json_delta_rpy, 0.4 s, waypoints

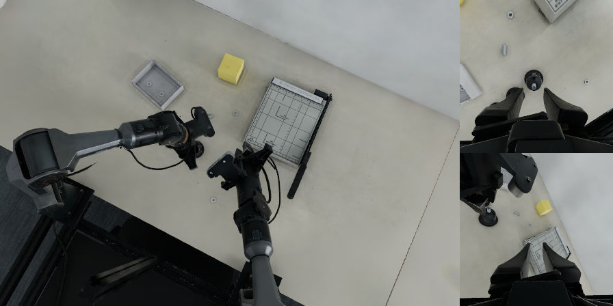R 318 -104 165, 67 38 -64, 74 -39 55, 21. L 282 44 84, 10 -9 -99, -67 -74 0, 36. Camera 130 -156 1101, 17 8 -98, 43 -90 0

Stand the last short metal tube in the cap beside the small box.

{"right": {"position": {"x": 61.5, "y": 13.2, "z": -4.9}, "rotation": {"roll": -16.2, "pitch": 0.0, "yaw": 2.7}, "grip": 0.23}, "left": {"position": {"x": 18.7, "y": 33.5, "z": 46.9}, "rotation": {"roll": -2.8, "pitch": -2.8, "yaw": 5.3}, "grip": 0.37}}
